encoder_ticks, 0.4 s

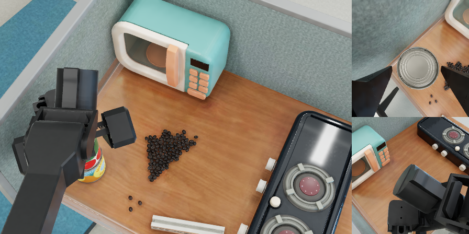R joints 25 72 54 -42 -12 -20, 261 165 135, 34 40 -85, 76 -65 0, 86. Camera 11 -173 853, 45 25 -86, 49 -87 0
2337,2869,2663,1565,1907,1815,86

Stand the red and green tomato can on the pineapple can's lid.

2293,2803,2770,1383,1885,1772,86
